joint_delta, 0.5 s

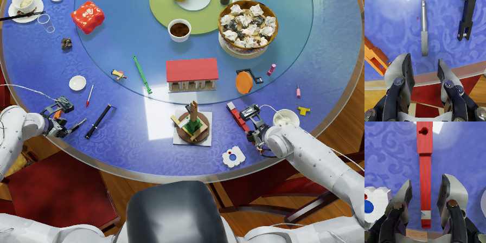R joints -123 30 103 -116 15 5 33, 436 -284 50, 44 25 -86, 50 -86 0, 38. L joints -31 -18 56 -84 2 -38 -40, 440 456 52, 25 -24 -94, -67 -75 1, 34. Camera 58 -22 1139, 36 1 -93, 1 -100 -1

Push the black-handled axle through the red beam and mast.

R424530533532506500463501 L500501499500500500500501
